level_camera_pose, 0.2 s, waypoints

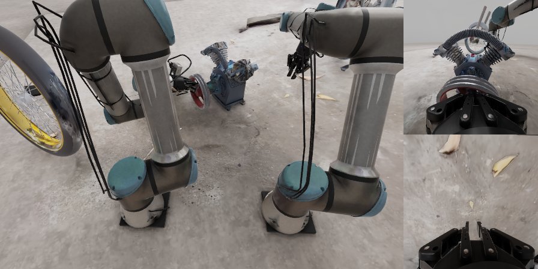R 438 620 978, -26 96 -14, 47 0 -89, 25. L -29 598 881, 75 42 51, 56 0 -83, 0. Camera 754, -2 73 68, 100 3 0
R610655495474596486547500411025 L493649470575542551556500417000

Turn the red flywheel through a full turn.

L492650470575543551556500417000
